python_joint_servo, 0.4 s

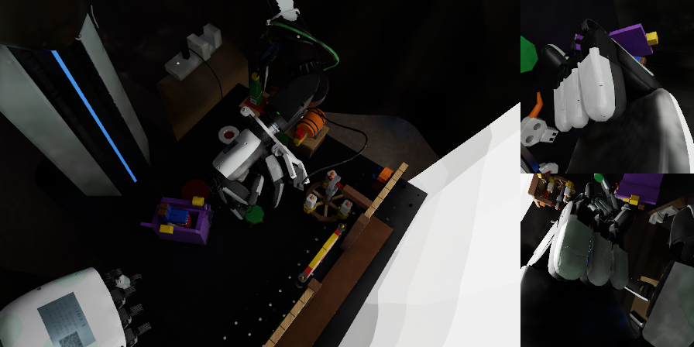R joints 21 -57 106 -132 88 51, 427 -282 213, -59 35 -73, -55 -84 4, 41, tips 38 105 71, 39 39 77, 24 75 5, 40 72 -8, 55 71 -20. L joints 24 -84 94 -79 66 -142, 466 -8 50, 30 -18 -94, -51 -86 0, 43, tips 16 -107 82, 17 -38 84, 14 -73 18, 31 -74 7, 48 -74 -3. Camera 628 -214 665, -28 38 -88, 80 59 0
right.servo_j([0.373, -0.997, 1.858, -2.306, 1.534, 0.894])
right.gripper.move(0.041)
right.move_thumb(0.038, 0.105, 0.071)
right.move_index(0.039, 0.039, 0.077)
right.move_middle(0.024, 0.075, 0.005)
right.move_ring(0.040, 0.072, -0.008)
right.move_little(0.055, 0.071, -0.020)
left.servo_j([0.411, -1.463, 1.646, -1.379, 1.148, -2.470])
left.gripper.move(0.043)
left.move_thumb(0.016, -0.107, 0.082)
left.move_index(0.017, -0.038, 0.084)
left.move_middle(0.014, -0.073, 0.018)
left.move_ring(0.031, -0.074, 0.007)
left.move_little(0.048, -0.074, -0.003)

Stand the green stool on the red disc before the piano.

right.gripper.move(0.047)
right.move_thumb(0.038, 0.104, 0.071)
right.move_index(0.040, 0.040, 0.076)
left.servo_j([0.443, -1.508, 1.708, -1.402, 1.167, -2.434])
left.gripper.move(0.048)
left.move_thumb(0.016, -0.106, 0.082)
